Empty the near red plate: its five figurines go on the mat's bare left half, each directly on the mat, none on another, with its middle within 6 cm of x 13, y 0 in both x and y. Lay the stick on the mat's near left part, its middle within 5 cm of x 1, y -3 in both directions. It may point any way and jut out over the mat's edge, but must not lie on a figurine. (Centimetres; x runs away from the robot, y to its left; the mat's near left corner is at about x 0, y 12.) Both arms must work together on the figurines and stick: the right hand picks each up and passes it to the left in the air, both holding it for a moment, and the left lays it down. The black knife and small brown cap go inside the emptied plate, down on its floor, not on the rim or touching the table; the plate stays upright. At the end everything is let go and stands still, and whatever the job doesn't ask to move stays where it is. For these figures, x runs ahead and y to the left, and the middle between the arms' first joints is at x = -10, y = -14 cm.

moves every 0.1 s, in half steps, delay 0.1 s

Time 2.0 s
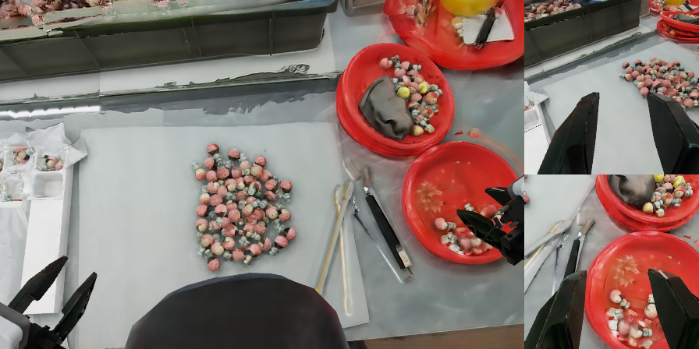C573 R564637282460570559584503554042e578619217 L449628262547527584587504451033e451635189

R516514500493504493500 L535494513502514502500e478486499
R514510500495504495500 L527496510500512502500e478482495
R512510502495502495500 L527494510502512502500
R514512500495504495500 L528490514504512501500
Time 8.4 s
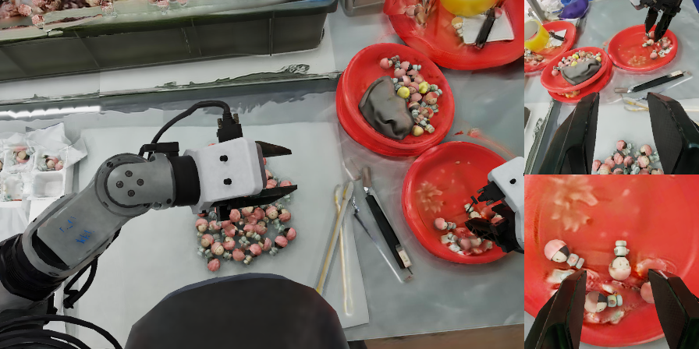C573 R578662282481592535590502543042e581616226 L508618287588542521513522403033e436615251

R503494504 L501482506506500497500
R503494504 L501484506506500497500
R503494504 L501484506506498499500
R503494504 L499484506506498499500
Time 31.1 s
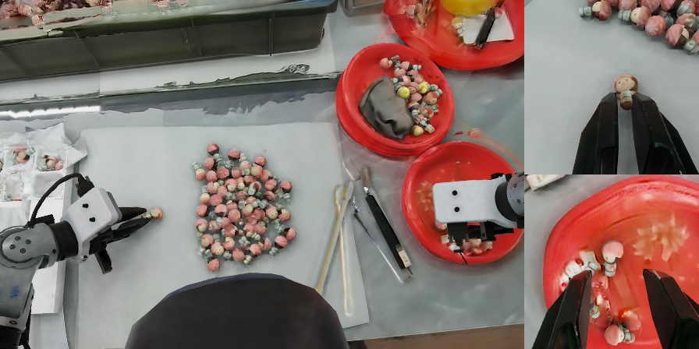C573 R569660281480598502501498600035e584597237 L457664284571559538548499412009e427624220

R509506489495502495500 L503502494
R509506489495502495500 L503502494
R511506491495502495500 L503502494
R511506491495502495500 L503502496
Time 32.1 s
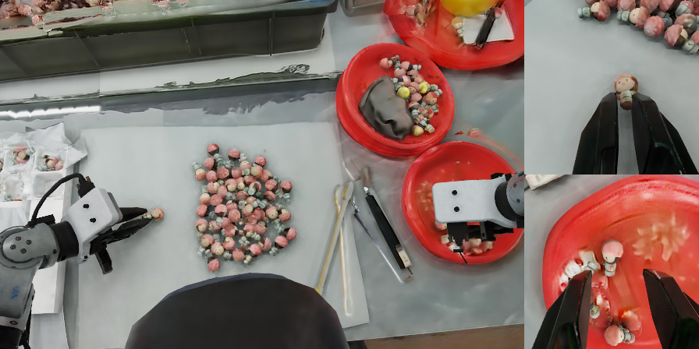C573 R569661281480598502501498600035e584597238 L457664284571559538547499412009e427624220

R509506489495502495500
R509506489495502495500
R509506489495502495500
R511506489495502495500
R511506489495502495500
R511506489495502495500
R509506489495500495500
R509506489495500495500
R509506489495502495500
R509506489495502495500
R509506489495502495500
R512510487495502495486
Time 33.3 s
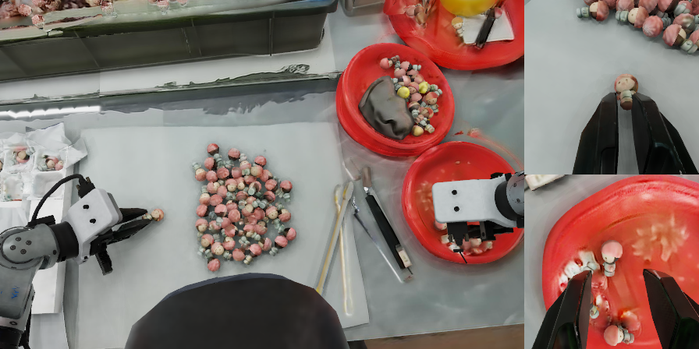C573 R569660281480598502501498600035e584597238 L457664283572559538547499412009e427624220

R514512488495502495486
R516518488495502495491
R518520488495500495500
R518520488495500495500
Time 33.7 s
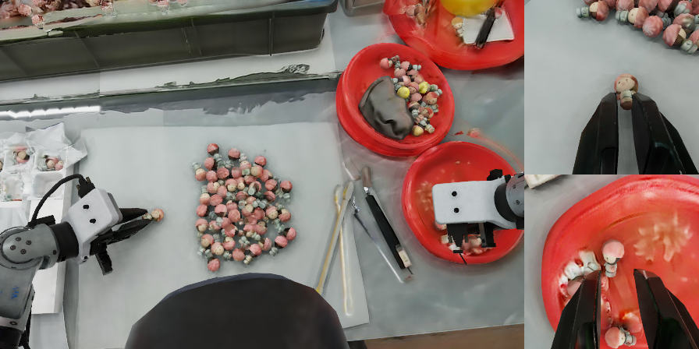C573 R569662281480598502501498600021e584598237 L457664283572559538547499412009e427624220

R516518486495500495500
R514518488495502495500
R511516489495502493500
R511516489495502493500
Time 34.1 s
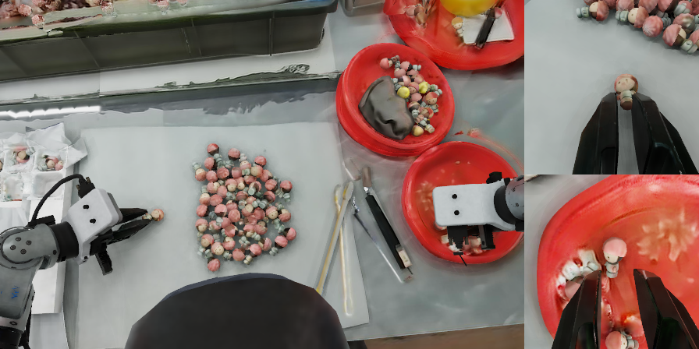C573 R570664281479598502501498600021e584599237 L457664283572559538547499412009e427624220

R512516487495502493500
R512516487495502495500
R512514487495500495500
R511514489495500495500
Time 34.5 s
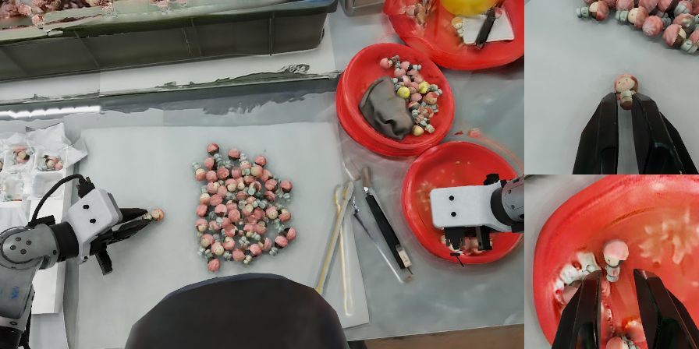C573 R570666280480598502501498600021e584600238 L457664283572559538547499412009e427624220

R511514489495500495500
R511514489495502495500
R512514487495502495500
R509514489495500495500
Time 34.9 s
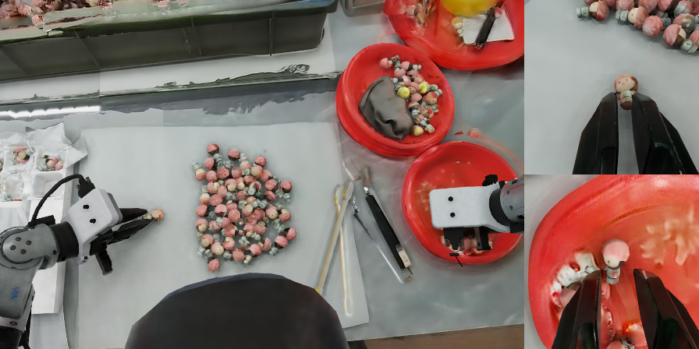C573 R570667280480598502501498600021e584601238 L457664283572559538547499412009e427624220

R509512489495500495500
R509512489495500495500
R512512487495500495500
R511510489495500495500
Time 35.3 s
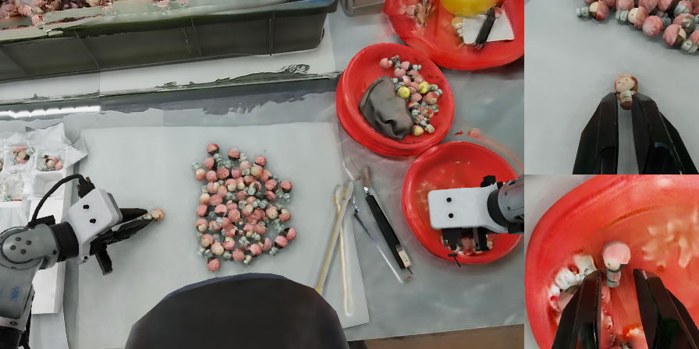C573 R570668281479598502501498600021e584602238 L457664283572559538547499412009e427624220

R509508489495500493500
R509506489495502493500
R510506487495502495500
R512506487495502495500
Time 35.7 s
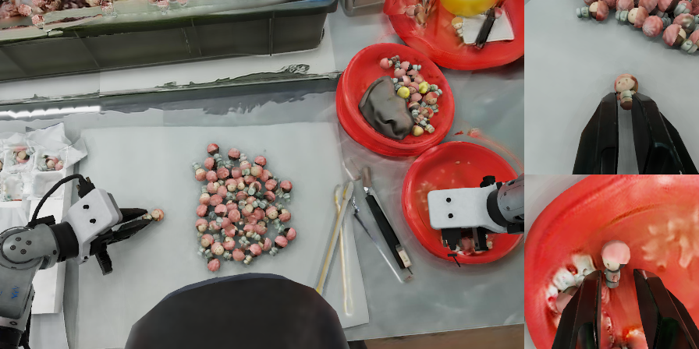C573 R570669281480598502501498600021e584603238 L457664283572559538547499412009e427624220

R512506487495502495500
R512506487495502495500
R512506487495502495500
R512506487495502495500
R512506487495502495500
R512506487495502495500
R509506489495500495500
R509506489495500495500
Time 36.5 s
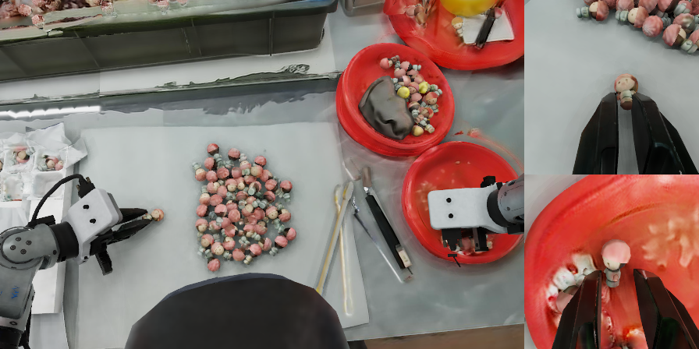C573 R570669281480598502501498600021e584603238 L457664283572559538547499412009e427624220

R507506491495500495500
R505506491
R503504492 L500500500500500500518
R501502494 L500500500500500500518
R503504494 L500498502500500500514
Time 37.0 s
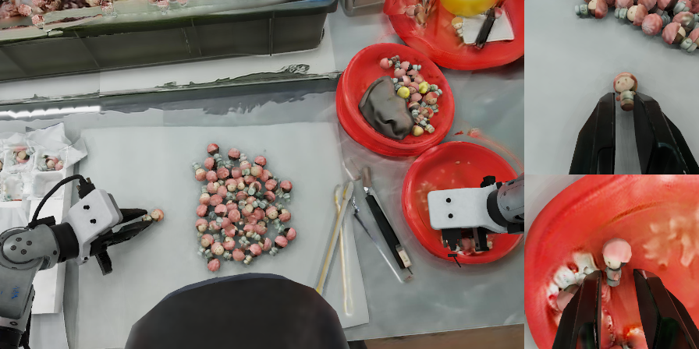C573 R570669280481598502501498600021e584603238 L457665283572559537547498412018e427624220

R503504494 L499492508
R503504494498500498479 L499492508
R503504494498500498479 L499492508
R501504492496500499491 L501492508
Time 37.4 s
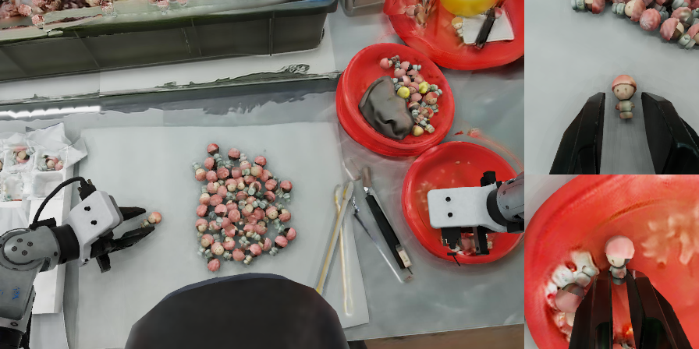C573 R571669281482598502501498600009e584603238 L457666282572560536547497412025e427624219

R501504492496500499493 L501492508
R501504492496500499493 L501492506
R501504492496500499493 L501492506
R499492492 L503480506
R495480493496500501493 L507470507506502501500
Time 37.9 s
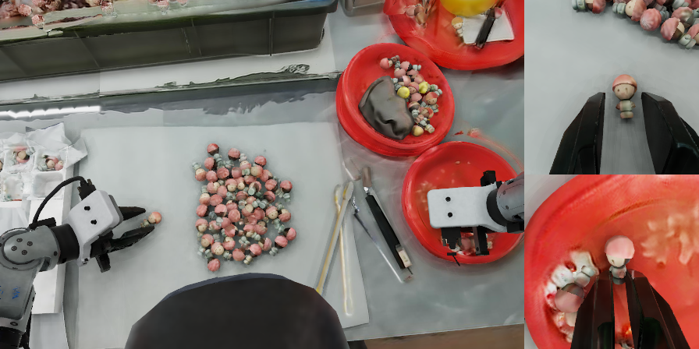C573 R571669281482598502501498600008e584602238 L457666282571560536547497412025e427624220

R472458500499496510493 L529446510510506497507
R448438513505492521493 L549430512513508496507
R421428518508490531493 L575420512517514492500
R400426521511486538493 L593418514519518492500
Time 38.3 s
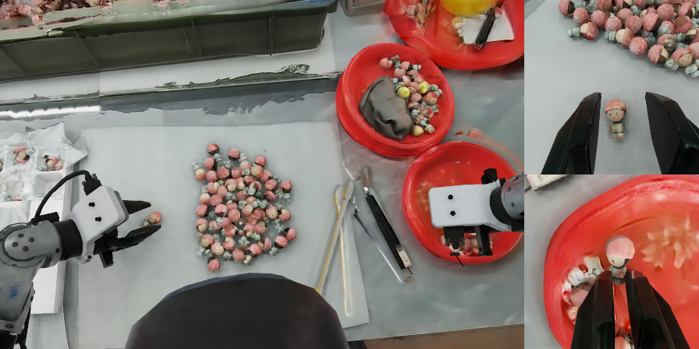C573 R567662280477597500500500600008e584599238 L462658283573559535544500410031e426622220

R390426524513484542493 L603420512521520491500
R390428520511486540493 L606424508519522490500
R390428520513486542493 L606428504517522490500
R391430516511486542493 L604428504517522492500
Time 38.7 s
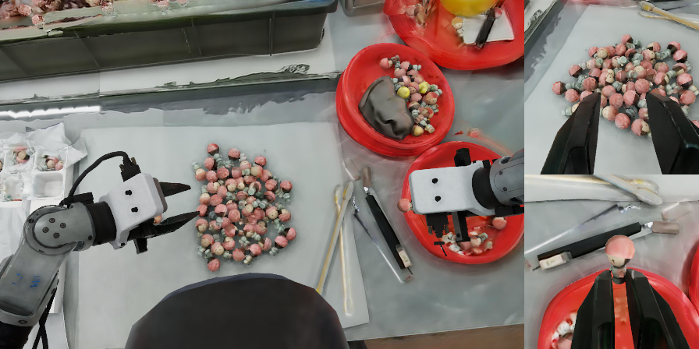C573 R549650284455589504493492599008e584599239 L479645285579551533533509406031e427622226

R391430514513486542493 L605430502517520492500e533518571
R393434512511486540493 L603432501517520492500e542516578
R398438509511486538493 L598436505517518494500
R402440507511486536493 L590438508517518496500
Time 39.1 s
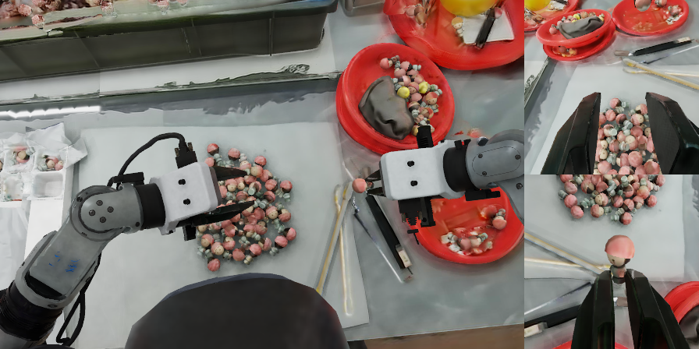C573 R531638288434575507488481597008e583601243 L498632286586543526521517404031e432624238

R427458502507490525493 L568454505512514498500
R447470501504492519493 L548468502508510497500
R474486499501496508493 L524484505
R486492498 L514488504
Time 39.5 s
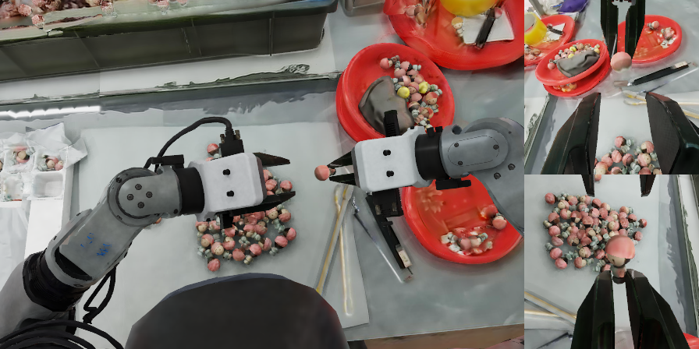C573 R519631289424564506486474596008e581604248 L509625287589541522513523404031e438623248

R494496497 L505490505
R494494499 L506488503
R494494499 L506488503
R494494499 L506488503
